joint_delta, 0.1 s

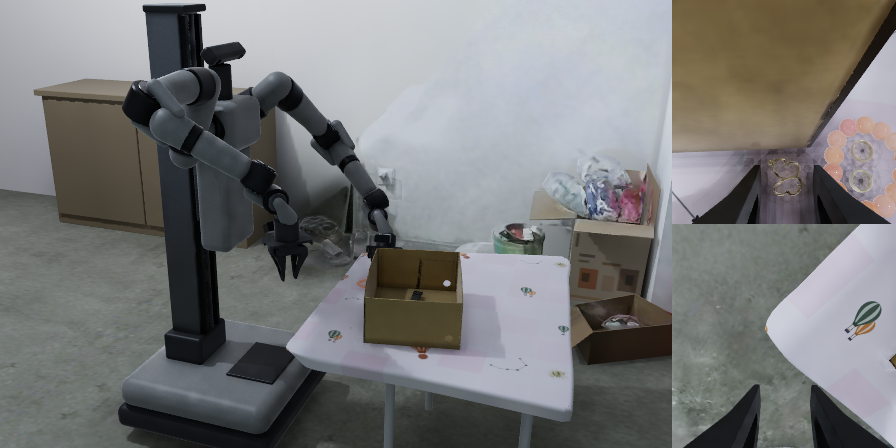R joints -74 84 -88 -111 -23 -22 -55, 310 -310 170, 1 0 -100, 71 71 1, 28. L joints -32 45 -60 -89 19 5 -36, 426 65 13, 12 -70 -70, -99 -17 -1, 28. Camera 917 -1654 830, -32 88 -34, 94 34 0

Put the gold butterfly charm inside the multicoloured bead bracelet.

R500500500500500500500501 L499504498494504504506472
